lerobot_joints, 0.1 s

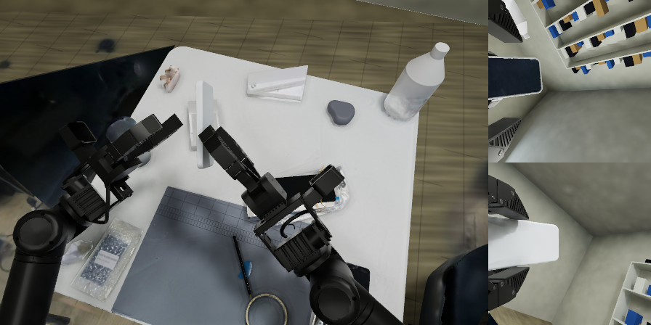R joints -28 -28 60 -111 -97 -12 9, 450 158 287, 47 82 31, 55 1 -84, 75. L joints 10 22 22 -115 96 41 -30, 456 223 304, 65 -63 42, -60 -9 80, 108. Camera 172 10 759, 44 14 -89, 30 -95 0
{"right_j1.pos": -28.3, "right_j2.pos": -28.3, "right_j3.pos": 60.4, "right_j4.pos": -110.6, "right_j5.pos": -97.5, "right_j6.pos": -12.1, "right_j7.pos": 9.4, "right_grip.pos": 70, "left_j1.pos": 10.4, "left_j2.pos": 21.7, "left_j3.pos": 22.0, "left_j4.pos": -114.9, "left_j5.pos": 95.6, "left_j6.pos": 41.1, "left_j7.pos": -29.6, "left_grip.pos": 100}

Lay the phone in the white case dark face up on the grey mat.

{"right_j1.pos": -28.3, "right_j2.pos": -28.3, "right_j3.pos": 60.4, "right_j4.pos": -110.6, "right_j5.pos": -97.5, "right_j6.pos": -12.1, "right_j7.pos": 9.4, "right_grip.pos": 31, "left_j1.pos": 9.1, "left_j2.pos": 22.4, "left_j3.pos": 17.9, "left_j4.pos": -113.4, "left_j5.pos": 99.7, "left_j6.pos": 41.1, "left_j7.pos": -26.7, "left_grip.pos": 100}
